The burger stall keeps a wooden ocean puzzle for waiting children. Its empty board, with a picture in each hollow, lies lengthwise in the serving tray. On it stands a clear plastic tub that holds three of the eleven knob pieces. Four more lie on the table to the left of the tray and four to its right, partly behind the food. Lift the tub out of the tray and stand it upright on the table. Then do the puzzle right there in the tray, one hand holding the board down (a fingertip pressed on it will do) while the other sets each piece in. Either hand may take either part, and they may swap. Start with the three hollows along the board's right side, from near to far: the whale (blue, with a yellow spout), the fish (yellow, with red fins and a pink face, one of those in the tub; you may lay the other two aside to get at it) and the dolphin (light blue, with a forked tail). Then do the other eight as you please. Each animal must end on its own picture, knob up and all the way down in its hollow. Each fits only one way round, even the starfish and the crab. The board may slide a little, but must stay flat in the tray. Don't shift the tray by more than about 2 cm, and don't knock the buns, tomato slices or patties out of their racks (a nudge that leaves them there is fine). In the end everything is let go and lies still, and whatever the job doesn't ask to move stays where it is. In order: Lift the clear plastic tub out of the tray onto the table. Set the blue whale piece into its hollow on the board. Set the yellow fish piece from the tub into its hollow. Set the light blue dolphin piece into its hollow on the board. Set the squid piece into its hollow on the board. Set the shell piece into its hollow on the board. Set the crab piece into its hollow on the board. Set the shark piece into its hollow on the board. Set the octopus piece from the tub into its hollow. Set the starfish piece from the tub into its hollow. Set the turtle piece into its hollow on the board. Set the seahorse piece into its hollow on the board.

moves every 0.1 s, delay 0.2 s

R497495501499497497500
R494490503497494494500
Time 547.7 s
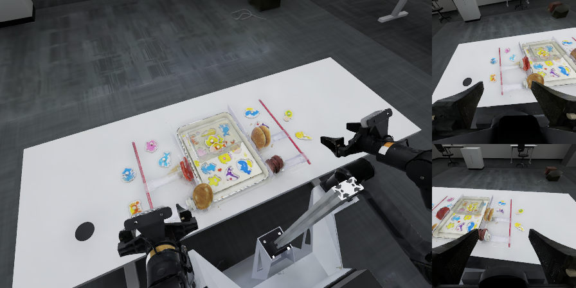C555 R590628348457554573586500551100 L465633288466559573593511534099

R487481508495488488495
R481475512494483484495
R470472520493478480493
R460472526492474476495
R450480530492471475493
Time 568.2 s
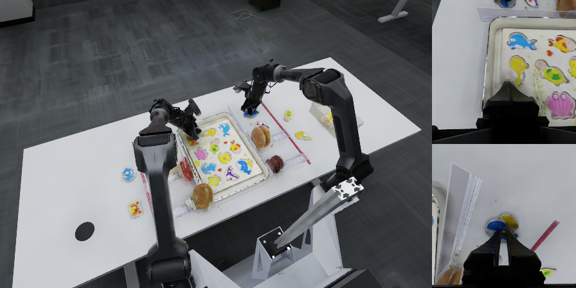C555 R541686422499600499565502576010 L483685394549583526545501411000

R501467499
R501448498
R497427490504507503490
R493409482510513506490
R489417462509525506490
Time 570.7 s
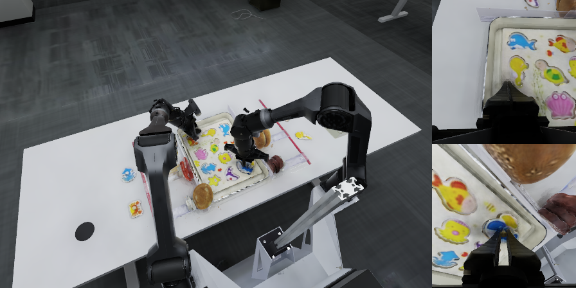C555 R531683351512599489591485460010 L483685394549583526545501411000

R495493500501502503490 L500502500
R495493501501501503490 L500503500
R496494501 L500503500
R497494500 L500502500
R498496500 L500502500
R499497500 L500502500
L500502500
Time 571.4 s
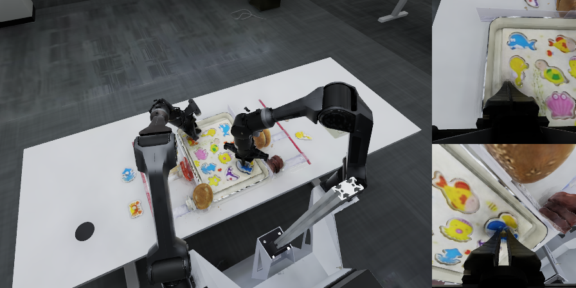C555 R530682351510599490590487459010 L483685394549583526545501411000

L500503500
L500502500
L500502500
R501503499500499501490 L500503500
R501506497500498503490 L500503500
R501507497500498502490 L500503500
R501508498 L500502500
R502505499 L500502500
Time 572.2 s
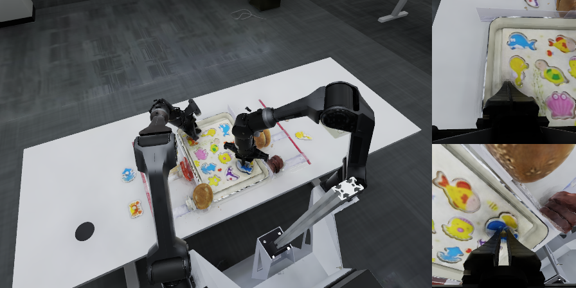C555 R529682351507599491591489459010 L483685394549583526545501411000

R502504500 L500503500
R503504499 L500502500
R503504499 L500502500
R503504500 L500503500
R503504500 L500503500
R502503500 L500502500
R501503499 L500502500
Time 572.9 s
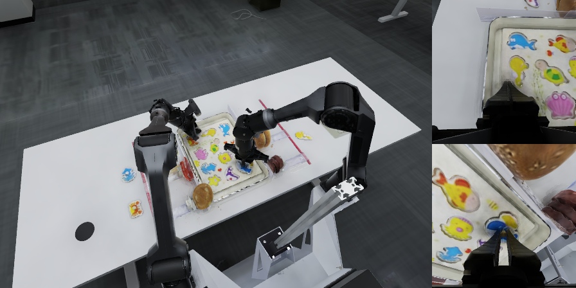C555 R529683351506599491591490460010 L483685394549583526545501411000

R501502500 L500502500
R501502500 L500502500
L500502500
L500502500
L500502500
L500503500
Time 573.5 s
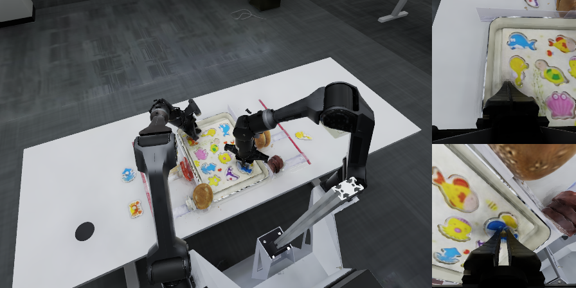C555 R529684351507599490591490461010 L483685394549583526545501411000

R500501501 L500503500
R499500502 L500503500
R499500502 L500502500
R498500502 L500503500
R498500502 L500503500
R497500503 L500502500
R497500503 L500502500
R497500503 L500502500
R497500503 L500502500
R497500503 L500503500
R497500503 L500503500
R497500503 L500502500
R498500502500500501514 L500502500
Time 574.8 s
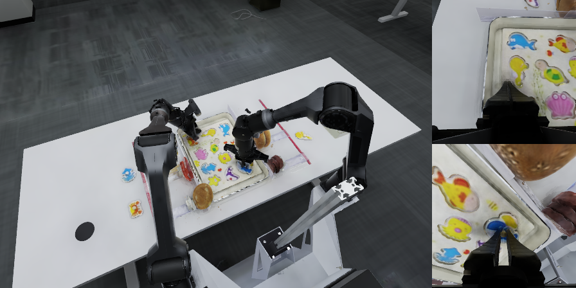C555 R529684351507599490591489461010 L483685394549583526545501411000

R499500502500500501508 L500503500
L500503500
L500502500
L500502500
L500502500
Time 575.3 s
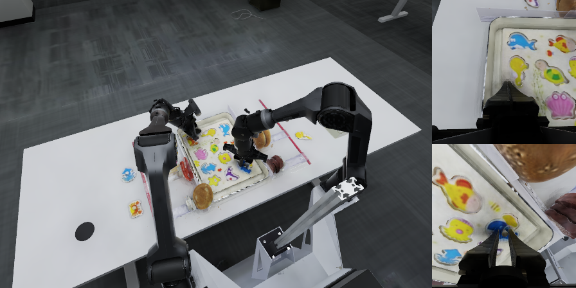C555 R529684352507599490592490461018 L483685394549583526545501411000

L500502500
R500497499 L500502500
R500497499 L500502500
R500493499 L500502500
R500490499 L500502500
R501485499500500500510 L500502500
R501482499500500499510 L500502500
R501481499500500499506 L500502500
R501483499 L500502500
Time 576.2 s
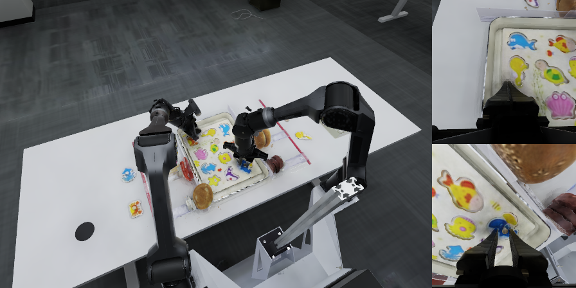C555 R528681352506599491592491461027 L483685394549583526545501411000

R502489499 L500502500
R502494499 L500502500
R502496499 L500502500
R501497499 L500502500
R501497499 L500502500
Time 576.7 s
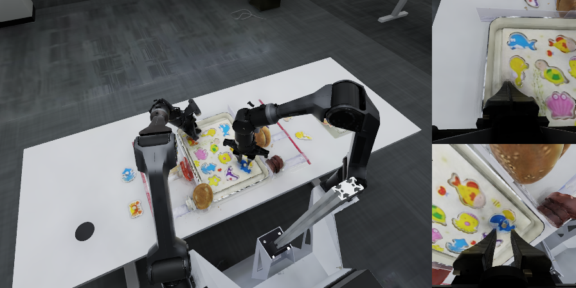C555 R528677352506599491592491461027 L483685394549583526545501411000

R501498500 L500502500
L500502500
L500502500
L500502500
L500502500
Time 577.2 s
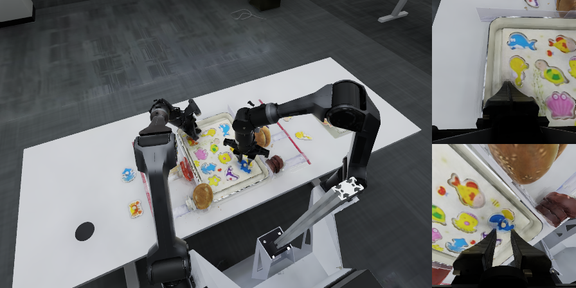C555 R529677352507599490592490461027 L483685394549583526545501411000

L500502500
L500502500
L500502500
R501492501 L500503500
R503484501500501500500 L500502500
R514473508500504499500 L500502500
R525466515500507498500 L500502500
R544468527501512498500 L500502500
R559473536502515497500 L500502500
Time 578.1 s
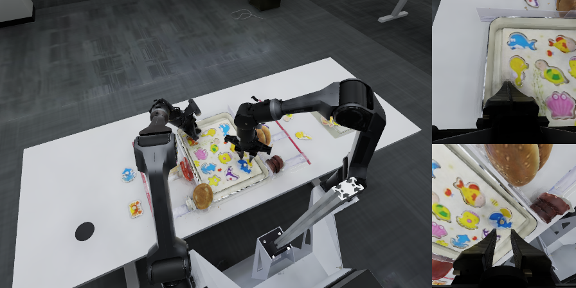C555 R530671353506599490591490459027 L483685394549583526545501411000

R571485541503518496500 L500502500
R576493543503518494500 L500502500
R577500544503518494500 L500502500
R577503544502518493500 L500502500
R577507543502517494500 L500502500
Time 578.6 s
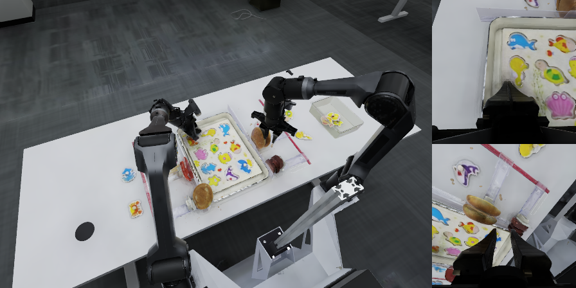C555 R554661368506599492578490438027 L483685394549583526545501411000

R576509543502517495500 L500502500
R575512543503517495500 L500502500
R574514545504517496500 L500502500
R574519545504516496500 L500502500
R574522545503516496500 L500502500
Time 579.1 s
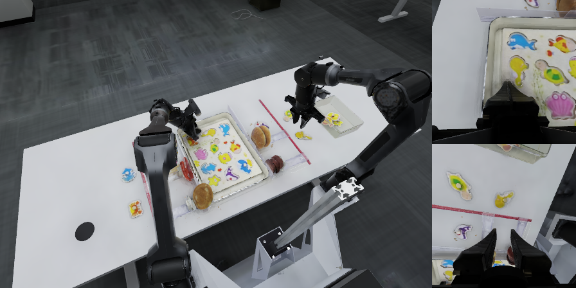C555 R585662386510599492556488418027 L483685394549583526545501411000

R568523544504515496500 L500502500
R564523542504514496500 L500502500
R553523536503511497500 L500502500
R545522530503509498500 L500502500
R531520521502506498500 L500502500
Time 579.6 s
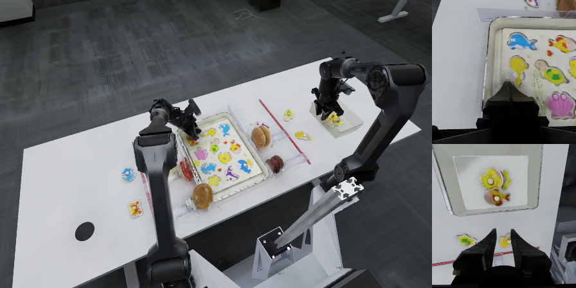C555 R616670404513599493531489405027 L483685394549583526545501411000

R521518515502503499500 L500502500
R511513509 L500502500
R505509506 L500502500
R503506504 L500502500
R502505503 L500502500
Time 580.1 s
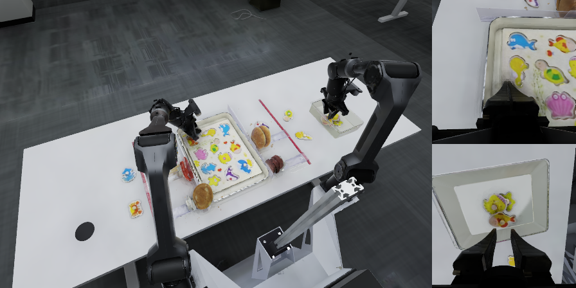C555 R623675409513599494525491404027 L483685394549583526545501411000

R502505503 L500502500
R503505503 L500502500
R502504502 L500502500
R501503502 L500502500
L500502500
L500502500
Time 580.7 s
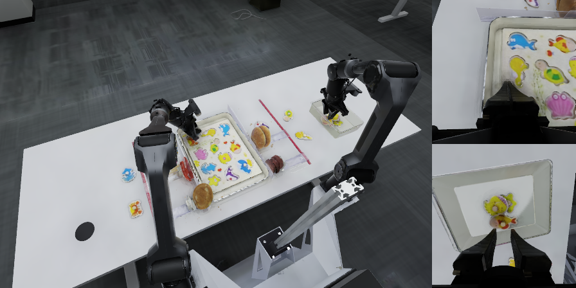C555 R624676410514599494525491404027 L483685394549583526545501411000

L500502500
L500502500
L500502500
R501505499504505498500 L500502500
R503510499509511496500 L500502500
R504518498509512497500 L500502500
R504521499507509498500 L500502500
R503518500504504499500 L500502500
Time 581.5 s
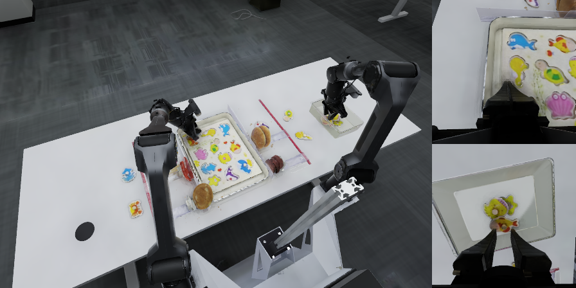C555 R625679410516599498519495402027 L483685394549583526545501411000

R503516499 L500502500
R502510497 L500502500
R501506496 L500502500
R500503495 L500502500
R499503495 L500502500
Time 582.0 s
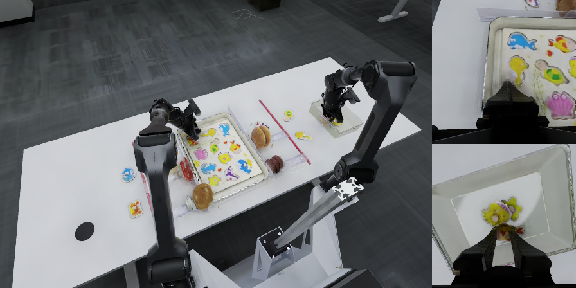C555 R626684411518598504515501401027 L483685394549583526545501411000

R499503495 L500502500
R499503495 L500502500
R499502495 L500502500
R499502496 L500502500
R500501498 L500502500
R499501498 L500502500
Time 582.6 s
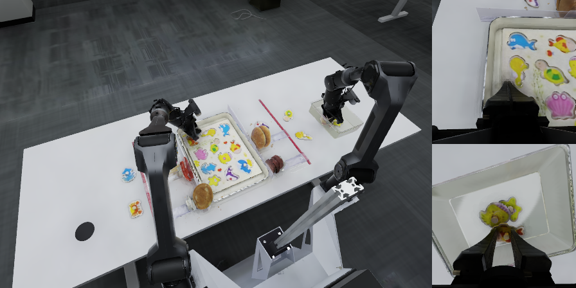C555 R627684411518598503514501401027 L483685394549583526545501411000

R499501498 L500502500
R500501498 L500502500
R499501498 L500502500
R499501498 L500502500
R500501498 L500502500
R500501498 L500502500
L500502500
L500502500
L500502500
L500502500
R500501499500501500472 L500502500
R500501499500501500472 L500502500
R500500500500500500486 L500502500
R500500502500499500490 L500502500
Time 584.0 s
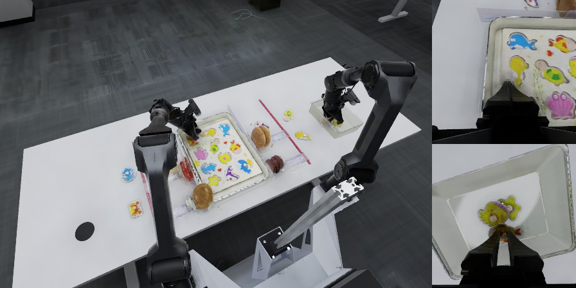C555 R626684410518598503514500401012 L483685394549583526545501411000

R500500502500499500490 L500502500
R500501502500500500490 L500502500
R500493502 L500502500
R500485502 L500502500
R499466502 L500502500
R499447503501499500490 L500502500
R492426505502491500491 L500502500
R484414504501485499490 L500502500
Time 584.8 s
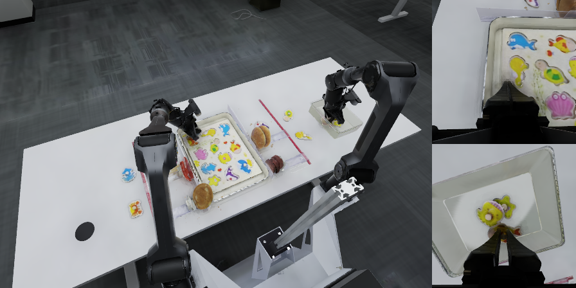C555 R626681408517598499512497401010 L483685394549583526545501411000

R466422497498470499490 L500502500
R451435491497458499491 L500502500
R440453486497448498490 L500502500
R435465485498444498490 L500502500
R433475483498442497491 L500502500
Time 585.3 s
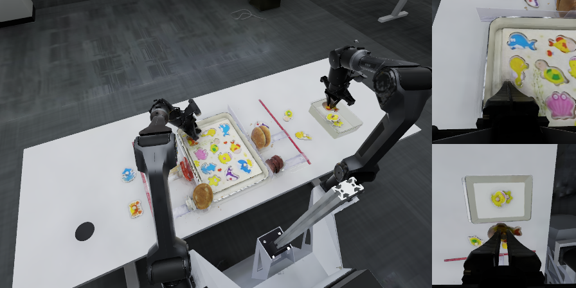C555 R615656406518598501544493410010 L483685394549583526545501411000

R433481482497442497490 L500502500
R433485481497441497490 L500502500
R432487481497441498490 L500502500
R432489481497442498490 L500502500
R431491481497442498490 L500502500
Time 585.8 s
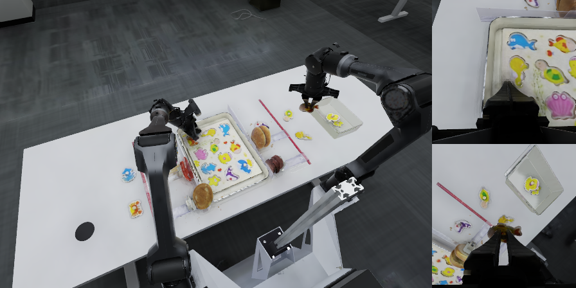C555 R587650397518598508594485470010 L483685394549583526545501411000

R430493481496442498491 L500502500
R429494483496441498491 L500502500
R427497484496441498491 L500502500
R427499483496441498490 L500502500
R427503482496442497490 L500502500
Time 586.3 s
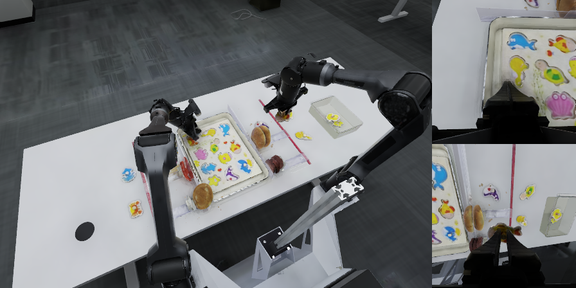C555 R561651386514598511585482550010 L483685394549583526545501411000

R426506482495442497490 L500502500
R429515482494444496491 L500502500
R432523482494446496490 L500502500
R448536486492459494490 L500502500
R461545491492471492491 L500502500
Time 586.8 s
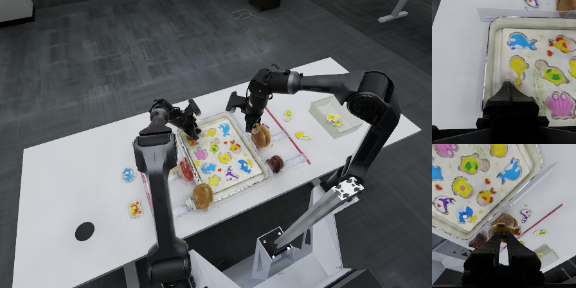C555 R534658377513599511522487597010 L483685394549583526545501411000

R476543497494484495491 L500502500
R484538500497492498491 L500502500
R487524502500496502491 L500502500
R486516503501498504490 L500502500
R488505503502498505490 L500502500
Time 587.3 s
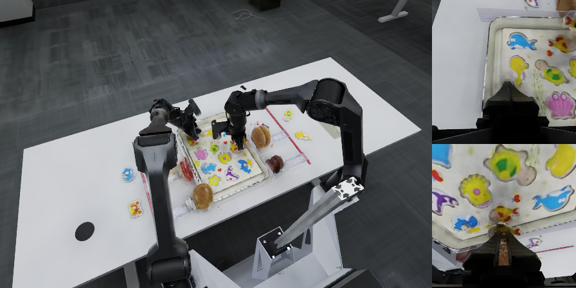C555 R526678373524597504490498599010 L483685394549583526545501411000

R489499503502498504491 L500502500
R489495503502499504491 L500502500
R489494503502499504491 L500502500
R489493503502499504490 L500502500
R489493503502499504491 L500502500
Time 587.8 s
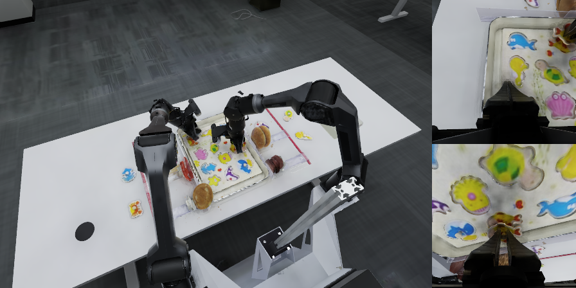C555 R526683373524597504490498599010 L483685394549583526545501411000

R490493503501499504491 L500502500
R492494503501499503491 L500502500
R495495502 L500502500
R497497501 L500502500
R499498500 L500502500
L500502500
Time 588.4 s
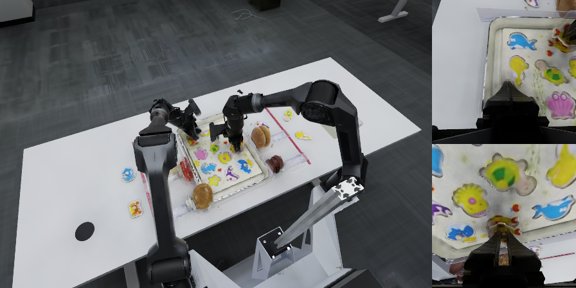C555 R523682374521598506489497599010 L483685394549583526545501411000

L500502500
R498499499496499503491 L500502500
R497499498491498505491 L500502500
R495502497492498505491 L500502500
R495503499496500503491 L500502500
R497507500 L500502500
R499510501 L500502500
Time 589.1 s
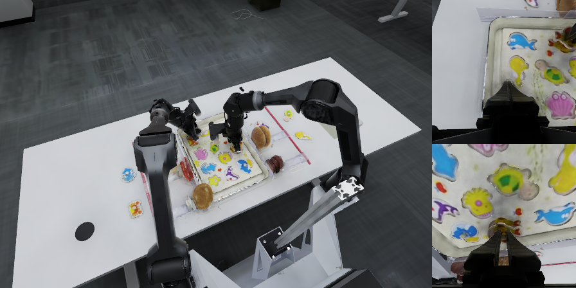C555 R521681372516599499486503599010 L483685394549583526545501411000

R500512500 L500502500
R501513499 L500502500
R503510499 L500502500
R503508499 L500502500
R504507498 L500502500
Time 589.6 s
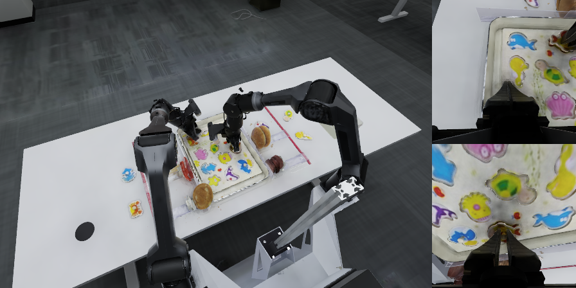C555 R520683373515599500486502599010 L483685394549583526545501411000

R504507498 L500502500
R504507498 L500502500
R504507498 L500502500
R504506498 L500503500
R503505499 L500502500
R503504499 L500502500
R502503499 L500502500
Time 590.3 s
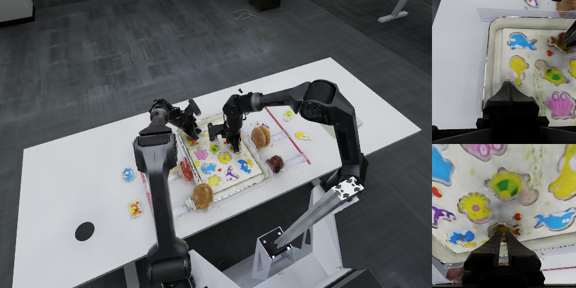C555 R520684373515599500486502599010 L483685394549583526545501411000

R502503499 L500502500
R502503499 L500503500
R502503499 L500502500
R502503499 L500502500
R502503499 L500502500
R502502499 L500502500
R502502499 L500502500
R502502499 L500502500
R501502499 L500502500
L500502500
L500502500
R499499500 L500502500
R498499499 L500502500
R498499499 L500502500
R497499499 L500502500
R496499499 L500502500
R496499498 L500502500
R496499499 L500502500
R495499500 L500502500
R495499500 L500502500
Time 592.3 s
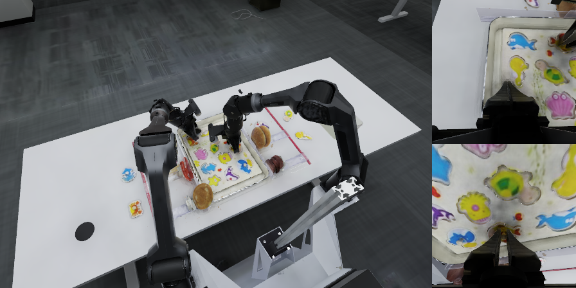C555 R521684373516599499487503599010 L483685394549583526545501411000

R495499500 L500502500
R496499499 L500502500
R497499499 L500502500
R497500499500499501514 L500502500
R498500500500499501508 L500502500
L500502500
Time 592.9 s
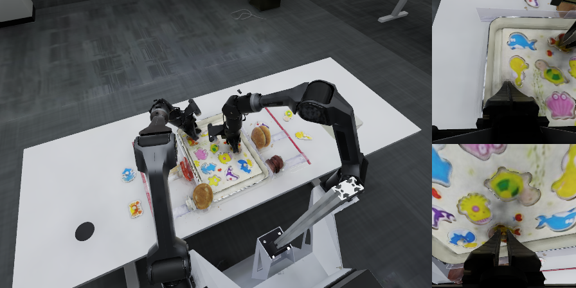C555 R520684372516599499487503599011 L483685394549583526545501411000

R499498500 L500503500
R499498500 L500502500
L500502500
L500502500
R499497501 L500502500
R499497500 L500502500
R499493500 L500502500
R500490500 L500502500
R500484501500500500510 L500502500
R499478501500500500510 L500502500
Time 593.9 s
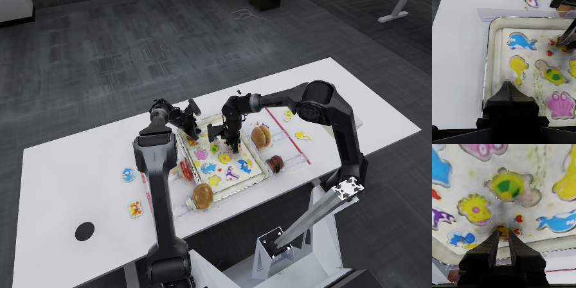C555 R520685372516599499487503599018 L483685394549583526545501411000

R499475501500500500506 L500502500
R500474502 L500502500
R500478502 L500502500
R500483503 L500502500
R500486503 L500502500
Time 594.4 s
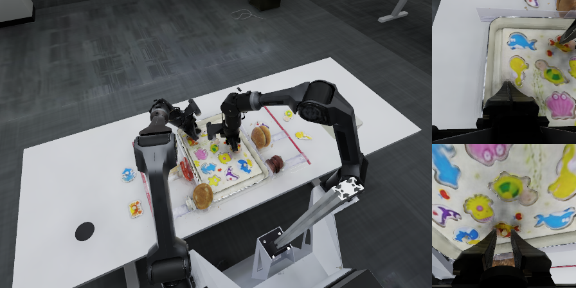C555 R519681372517599498488504599027 L483685394549583526545501411000

R500487503 L500502500
R501487502 L500502500
R501487502 L500502500
R500489502 L500502500
R500493502 L500502500
